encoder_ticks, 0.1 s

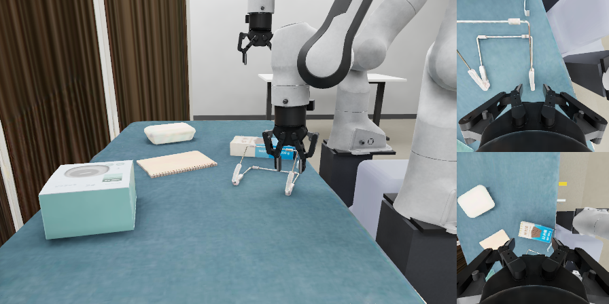R joints 0 -40 0 -153 0 113 45, 336 -250 303, 1 0 -100, -100 0 -1, 85. L joints -29 -10 8 -169 4 156 45, 294 135 73, -5 2 -100, -91 42 6, 47. Camera 467 909 360, -2 -95 -31, -100 2 0
2045,1596,2052,308,2049,3339,2560,85,1718,1936,2143,128,2098,3822,2560,47

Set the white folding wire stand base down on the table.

2045,1596,2052,308,2049,3339,2560,85,1714,1974,2142,129,2086,3857,2556,42
